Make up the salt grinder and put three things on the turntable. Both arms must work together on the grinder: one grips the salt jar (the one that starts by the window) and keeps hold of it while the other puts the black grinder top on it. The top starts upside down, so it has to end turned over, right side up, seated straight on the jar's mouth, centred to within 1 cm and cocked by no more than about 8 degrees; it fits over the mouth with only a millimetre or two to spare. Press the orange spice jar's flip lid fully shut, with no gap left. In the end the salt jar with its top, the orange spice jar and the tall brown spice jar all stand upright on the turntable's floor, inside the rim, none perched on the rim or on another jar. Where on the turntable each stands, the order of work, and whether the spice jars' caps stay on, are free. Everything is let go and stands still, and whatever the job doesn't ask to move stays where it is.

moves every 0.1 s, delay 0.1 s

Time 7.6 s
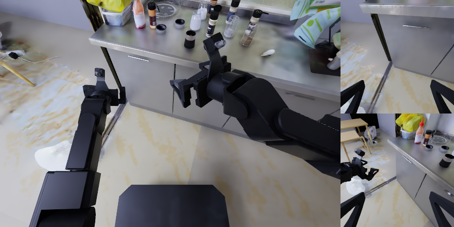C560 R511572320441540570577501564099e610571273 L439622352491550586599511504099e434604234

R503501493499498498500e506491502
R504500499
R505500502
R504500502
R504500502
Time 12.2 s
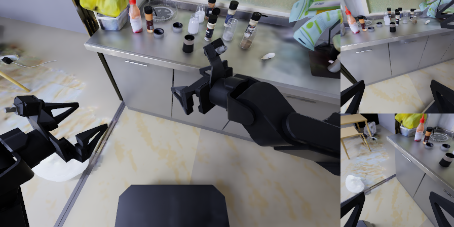C559 R510576318441542569576500565099e611572274 L452582294553535578583501444099e431602190

B520508494
B520508494
B520508494
B519508494
B519508494
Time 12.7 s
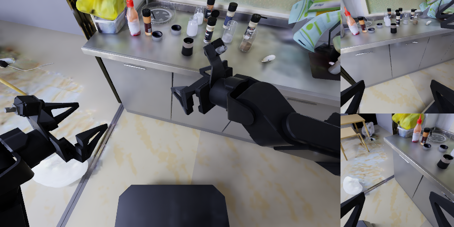C560 R513572320441542569576500565099e614568275 L456578297553535577582501443099e434598192

B519508493
B519508493
B519508493
B519508494
B519508494
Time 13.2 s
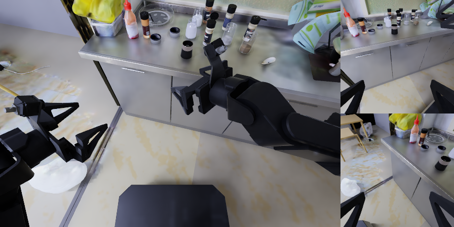C560 R510575321441542569576500565099e611571276 L452581297553535578583501444099e430600193

B519508494
B519508494
B519508493
B520508493
B520507493
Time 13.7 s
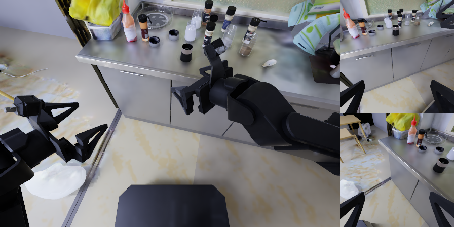C560 R511575320441542569576500565099e611571276 L453581297553535577582501443099e431601193

B520508494
B519508494
B519508494
B519508494
B519508493
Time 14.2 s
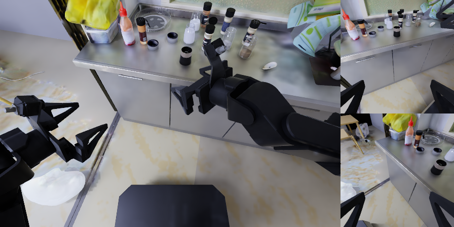C560 R511574320441542569576500565099e612570274 L454580297553535577582501443099e431599193

B519508493
B519508493
B519508494
B519508494
B519508494
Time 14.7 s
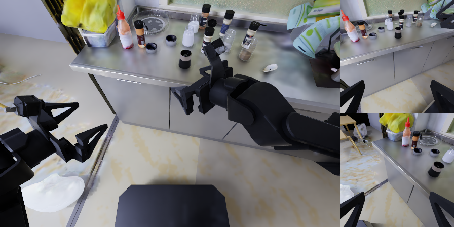C560 R509574319441542569576500565099e610570274 L452580296553535577582501443099e429599192

B519508494
B520508494
B520508494
B520508493
B519508493
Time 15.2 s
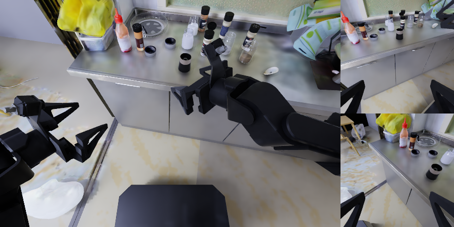C560 R515574319441542569576500564099e615570274 L457580296554535577582501443099e434599192

B519508493
B519508493
B519508494
B519508494
B519508494
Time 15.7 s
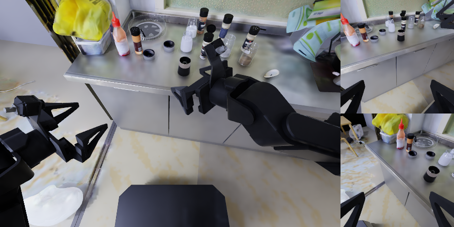C560 R510574321441542569576500565099e611570276 L453580297553535578583501444099e431599193

B519508494
B519508494
B519508494
B519508493
B519508493
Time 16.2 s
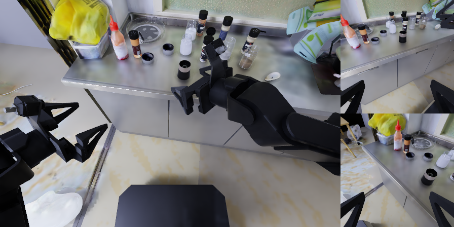C559 R512575320441542569576500565099e613571275 L454581297553535577582501443099e432601193

B519508493
B519508494
B519508494
B520508494
B520508494
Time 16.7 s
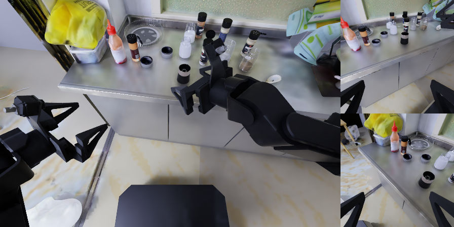C560 R511576320442542570577500564099e611572274 L453582298554535577582501442099e430602194

B520508493
B519508493
B519508493
B519508494
B519508494
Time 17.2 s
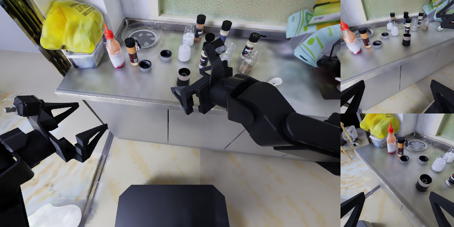C560 R512575320441542569576500565099e613571275 L454581296553535578583501444099e433601192

B519508494
B519508494
B519508494
B519508494
B519508493
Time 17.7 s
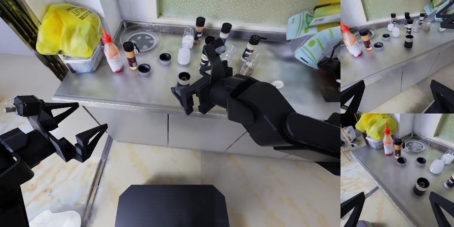C560 R513574321441542569576500565099e614570275 L455580298553535577582501443099e433600194

B519508493
B519508493
B519508494
B519508494
B519508494
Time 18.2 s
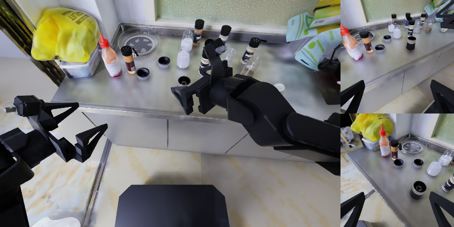C560 R512575319442542570577500564099e612571273 L454581297554535577582501442099e431600193

B519508493
B519508494
B519509494
B519509494
B519509494
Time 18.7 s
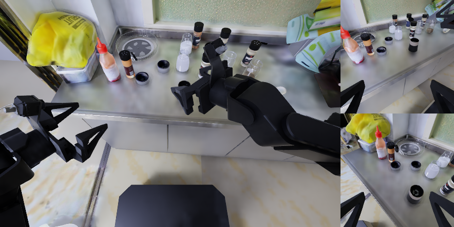C561 R511574318441542569576500564099e612570272 L453580295554535577582501443099e431599191

B519508493
B519508493
B519508493
B519508493
B519508494
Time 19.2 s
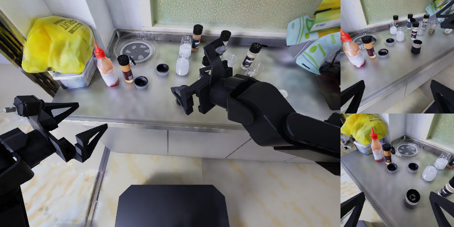C560 R513576317441542569576500565099e613571272 L455582294553535577582501443099e433601190

B519508494
B519508494
B519508494
B519508494
B519508493
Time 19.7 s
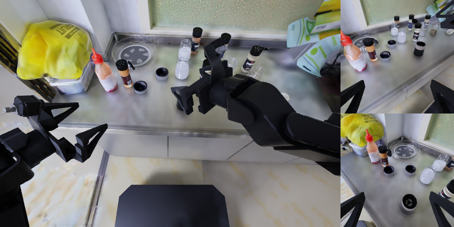C560 R511573318441542569576500565099e611569273 L453579295553535577582501443099e431599191

B519508493
B519508493
B519508494
B519508494
B519508494
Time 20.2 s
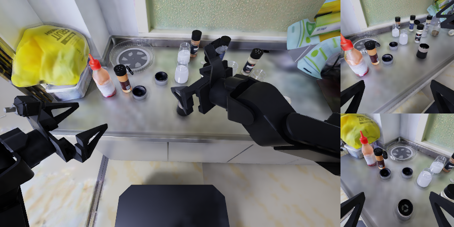C560 R508576315441542569576500565099e609572269 L450582292553535577582501443099e427602188

B519509494
B519509494
B519509493
B519508493
B519508494
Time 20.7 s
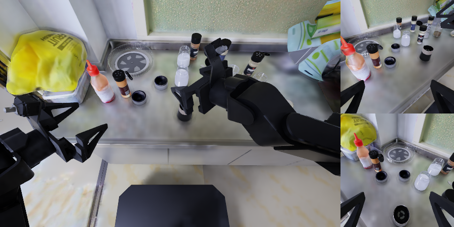C560 R514575322442542569577500564099e614571276 L456581299554535577582501443099e433600195

B519508494
B519508494
B519508494
B519508493
B519508494
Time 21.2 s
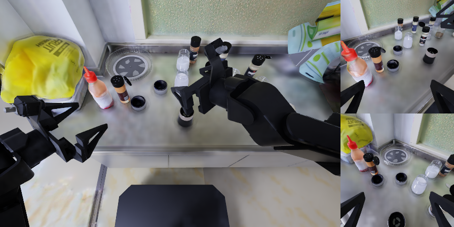C560 R510577319441542569576500565099e610573273 L452583296553535577582501443099e430602191

B515507495
B510505497
B505503499
hold
hold
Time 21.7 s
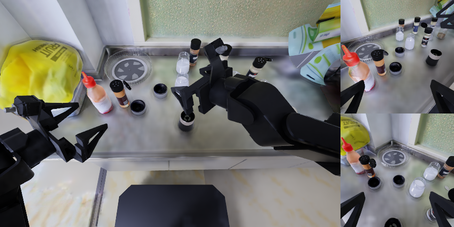C560 R511575322441542569576500565099e612571278 L454581299553535578583501444099e432601195

hold
B505503500
B510505500
B514508500
B517509500
B518510500
B518510500
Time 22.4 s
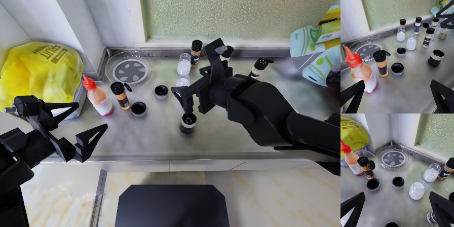C559 R511571317440542568576500565099e612566272 L453577293552535578583501444099e432596189

B513507500
B509505500
B504503500
hold
hold
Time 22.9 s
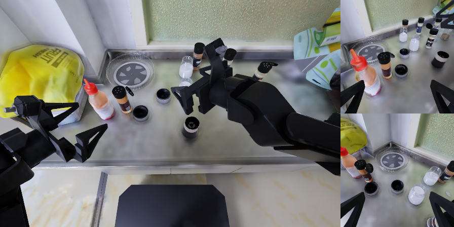C560 R511575316441542569576500565099e609572272 L453581293553535577582501443099e431600189

hold
R493504498501502499500
R486509497503504497500
R466521489503504496485
R455530487504506495485
R446542482504507494478
R445547483504509493487
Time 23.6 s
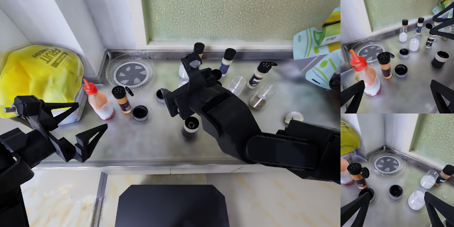C560 R499580315455534583584486552078e592582275 L453581293553535577582501443099e431600189

R446549485503509492481
R450546488504510492489
R464540500502507494492
R474537510499503496500
R489524517500502497500
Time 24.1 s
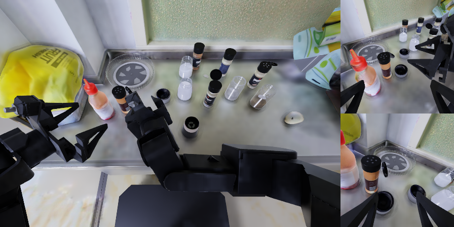C560 R479597314468531590588475540057e566594271 L453581293553535577582501443099e431600189

R494519516
R493506508
R496499505
R498496503
R498495503
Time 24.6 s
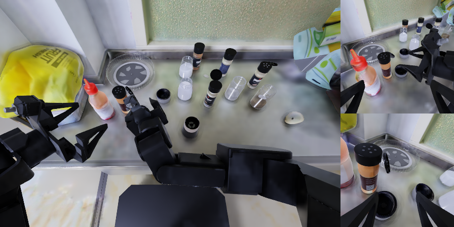C560 R478603317470533590588474539057e564595271 L453581293553535577582501443099e431600189

R498496503
R498496502
R498497502
R499499501
hold
hold
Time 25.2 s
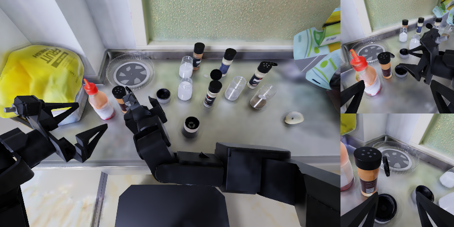C560 R477602317470532590588474539057e563594272 L453581293553535577582501443099e431600189

hold
R498499505
R496499511
R495498516
R496497517
R496499515
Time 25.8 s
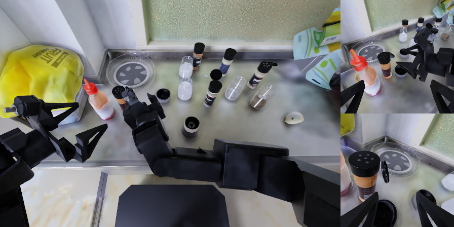C560 R476602322470532590589474539057e562593274 L453581293553535577582501443099e431600189

R496499514
R496499512
R497499510
R499499506
R500500502
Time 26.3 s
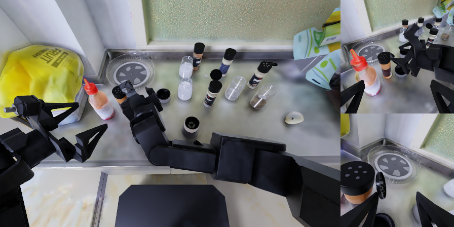C560 R474602327470532590589474538057e560592276 L453581293553535577582501443099e431600189

hold
hold
R502500502500500501500
R504500503500500502500
R507501504501501502500
R508502504500501502500
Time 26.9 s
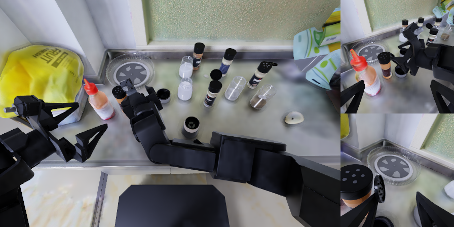C560 R474601328469530590589476538057e560592276 L453581293553535577582501443099e431600189

R509504503500502503500
R511504503500502503500
R512507502499502504500
R513508501500502505500
R514507500500503506500
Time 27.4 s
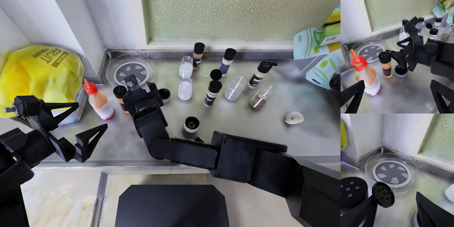C560 R475599331468524592591483537057e561593274 L453581293553535577582501443099e431600189

R514506500500503507500
R513503500500503509500
R512501499501503509500
R510497497501502508500
R507496496500501508500
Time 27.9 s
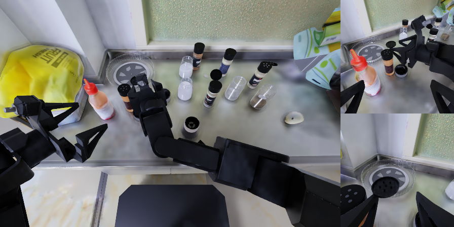C560 R478597333469516594595496532057e562596270 L453581293553535577582501443099e431600189

R505494495500501505500
R504493495
R499491493
R496488493
R494487492
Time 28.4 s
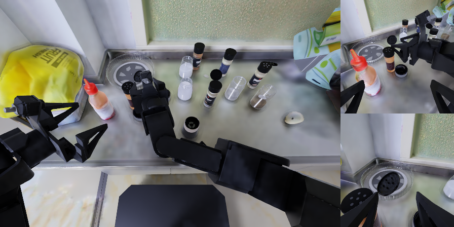C560 R480595333471516594595499530057e562596269 L453581293553535577582501443099e431600189

R489485492500498501500
R486485490497498500500
R486485490496498499500
R485486489494497499500
R486487489493498499500
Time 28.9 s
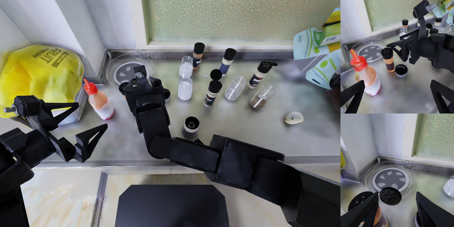C560 R476591331471525592595500530057e559594273 L453581293553535577582501443099e431600189

R485485487495496499500
R482484484497494498500
R485487485497484496500
R486491487495474495500
R500491494496470493500
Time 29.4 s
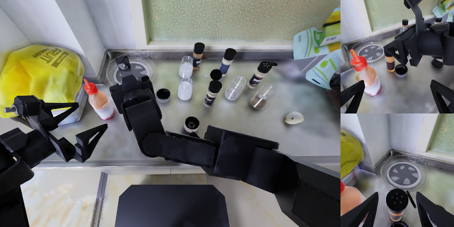C560 R467587325458537583589499546057e558589279 L453581293553535577582501443099e431600189

R508496499495469491500
R509493503496469492500
R506492504496469492500
R508495506496472491504
R509500510495474490500
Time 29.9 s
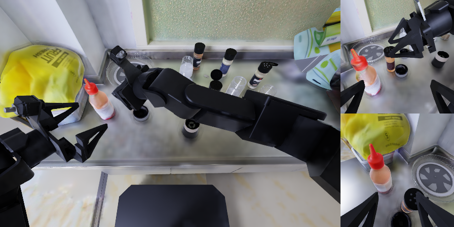C560 R464586318423554533538499592058e576572292 L453581293553535577582501443099e431600189

R509504512496481491500
R510505516498487493500
R508508509498494495500
R508508510500501497500
R506507501
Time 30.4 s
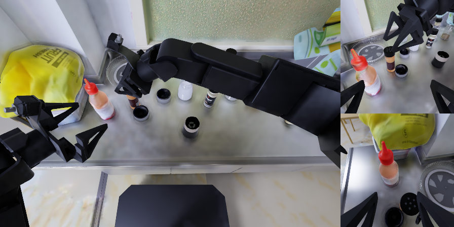C560 R465585321421560512516501599060e579560299 L453581293553535577582501443099e431600189

R506507500
R506507500
R506507500
R505507500
R504504500
R502502499
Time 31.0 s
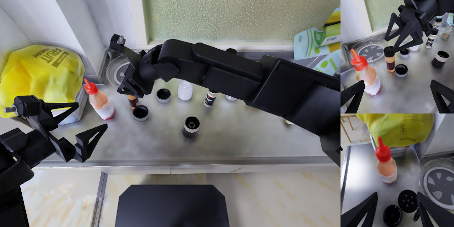C560 R466586322422561513517501599060e580560299 L453581293553535577582501443099e431600189

hold
hold
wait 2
R501500499500505500500
R502501499500510500500
R503502492499516501500
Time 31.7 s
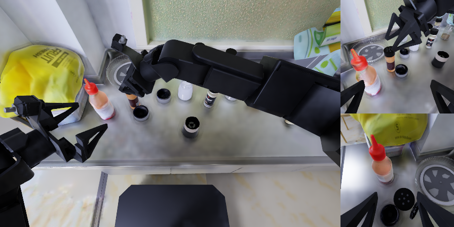C560 R467587324424562520525499597060e579562298 L453581293553535577582501443099e431600189

R504500491499521501500
R502498487498522502500
R498495487500523503500
R492494484500519504500
R489497480498515503500
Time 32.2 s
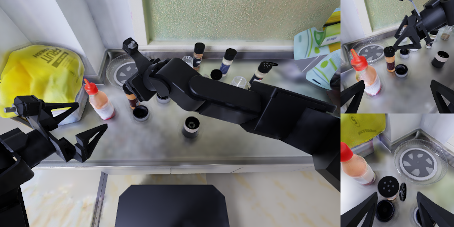C560 R473589325442562553566498575060e576572293 L453581293553535577582501443099e431600189

R493498486498512502500
R492497489499508502500
R492497491499503502500
R490498491
R492497494
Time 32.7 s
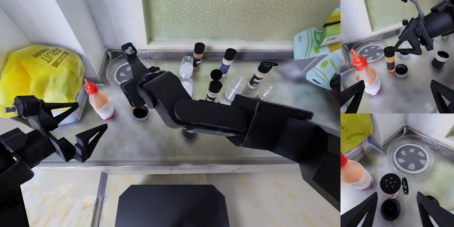C560 R474589324451562561577499563060e570576291 L453581293553535577582501443099e431600189

R492497494
R493497494
R493497494
R494497495
R496497497
R498497499
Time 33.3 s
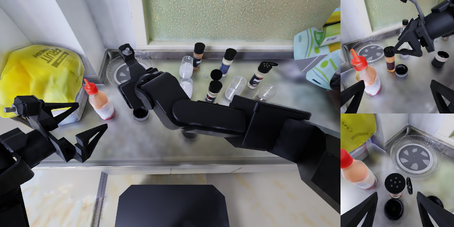C560 R472589322450562560576500564060e569577290 L453581293553535577582501443099e431600189

hold
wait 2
R507505500504499501500
R514510500509498502500
R528524502513498501500
R538534506517498500500
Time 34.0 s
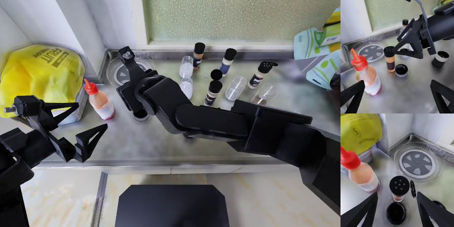C560 R473590322443550565573497568060e573579287 L453581293553535577582501443099e431600189

R536538510516499500500
R529537515515499500500
R522531518512500498496
R521527516508501497500
R516517510504501497500
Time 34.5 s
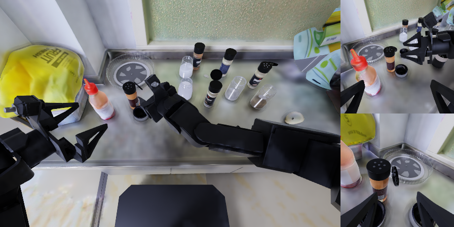C560 R482600326437529572571484569057e586583279 L453581293553535577582501443099e431600189

R513513506501502496500
R510508504501501497500
R509507504501501497500
R509508504500501497500
R509508504500501497500
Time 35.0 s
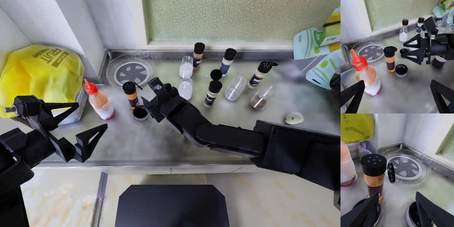C560 R483602327438529572571483568056e587583278 L453581293553535577582501443099e431600189

R508506504
R504502502
hold
hold
hold
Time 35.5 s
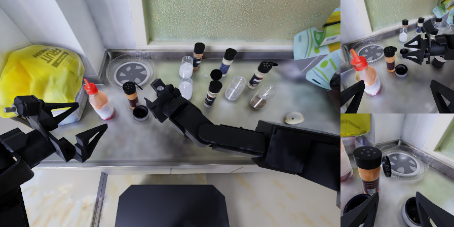C560 R485604328439531573571481568056e587583278 L453581293553535577582501443099e431600189

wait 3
R497499505
R493500509
R490501513
R486497515
R483492515
R484492514
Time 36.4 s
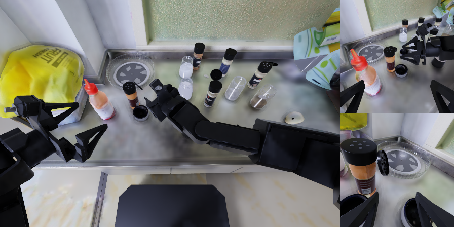C560 R483607331439532572570480568056e586583279 L453581293553535577582501443099e431600189

R487492513
R488491512
R490489509
R493489506
R495488506
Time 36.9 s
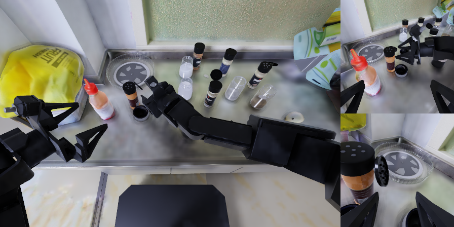C560 R481608334439533573570480568056e583582281 L453581293553535577582501443099e431600189

R496488507
R498487509501500503500
R500487510501500503500
R502488510
R503489511
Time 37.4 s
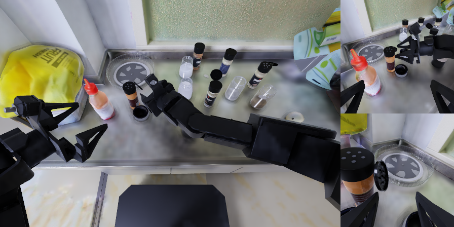C560 R480606335438531572570481569056e583582281 L453581293553535577582501443099e431600189

R504489510
R505489511501502502500
R505489510501502503500
R505488509501501503500
R506489508
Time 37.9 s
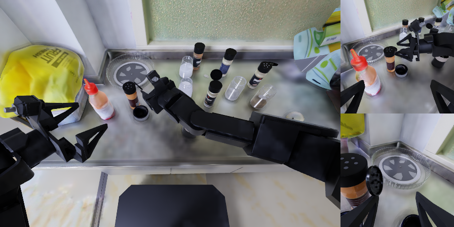C560 R481605336437530572570482569056e584581282 L453581293553535577582501443099e431600189

R506488508
R504486508500501503500
R502484507501501504500
R503483506501501503500
R502483505501501503500
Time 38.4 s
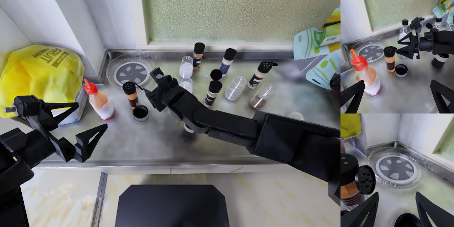C560 R483604338438530572571483568056e585580282 L453581293553535577582501443099e431600189

R502482506501501503500
R502482506501501503500
R502482506501500503500
R502482505501500503500
R502484506501501503500
